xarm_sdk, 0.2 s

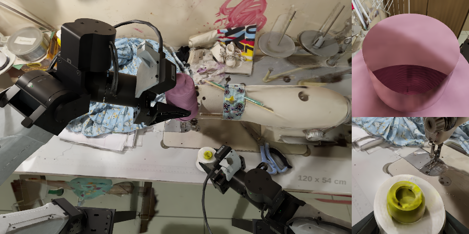R 195 -69 73, 59 70 -40, 77 -64 -1, 54. L 250 10 339, 7 -92 -39, -100 -8 1, 53. Camera 55 -3 723, 38 6 -92, 6 -100 -3
right.set_servo_cartesian([194.5, -68.5, 73.0, -178.9, -66.4, 49.0])
right.set_gripper_position(465)
left.set_servo_cartesian([249.7, 9.7, 339.0, 178.7, -67.0, -84.2])
left.set_gripper_position(462)

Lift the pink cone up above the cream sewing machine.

right.set_servo_cartesian([193.2, -69.5, 70.3, -179.3, -65.1, 49.5])
right.set_gripper_position(377)
left.set_servo_cartesian([249.8, 9.7, 336.8, 177.6, -66.6, -83.0])
left.set_gripper_position(369)
